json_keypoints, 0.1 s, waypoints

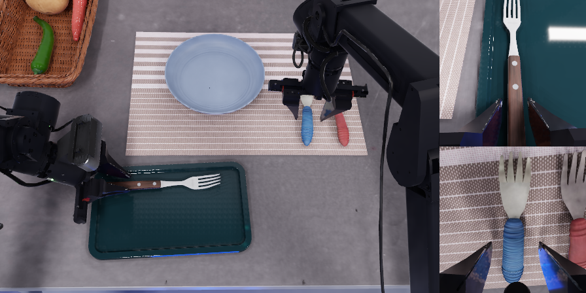R 425 -199 23, -10 0 -100, -11 -99 2, 46. L 294 141 23, 3 -71 -71, -100 -4 1, 25. Camera 0 3 699, 47 -4 -88, -3 -100 3
{"right": {"points": [437.3, -198.5, 142.8, 429.0, -166.4, 22.9, 421.8, -231.8, 23.9]}, "left": {"points": [290.8, 225.8, 108.0, 271.7, 139.8, 23.5, 316.5, 141.8, 23.2]}}

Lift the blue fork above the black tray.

{"right": {"points": [436.4, -198.5, 136.1, 430.0, -165.2, 16.4, 422.8, -231.0, 16.7]}, "left": {"points": [291.1, 225.7, 106.6, 271.6, 140.6, 21.3, 315.8, 142.3, 21.0]}}
